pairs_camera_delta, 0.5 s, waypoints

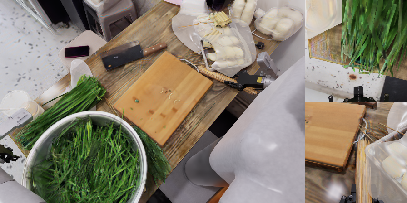R 324 -94 826, -78 -15 61, 43 -84 34, 25. L -497 170 674, -23 21 95, 78 63 5, 0. Camera 751, 0 -38 -92

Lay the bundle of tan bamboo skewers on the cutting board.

R: position x=+23 y=+20 z=-17 rotation rx=+0.0 ry=-0.1 rz=+0.0 grip=-25 | L: position x=+0 y=+0 z=+0 rotation rx=-0.1 ry=+0.0 rz=+0.0
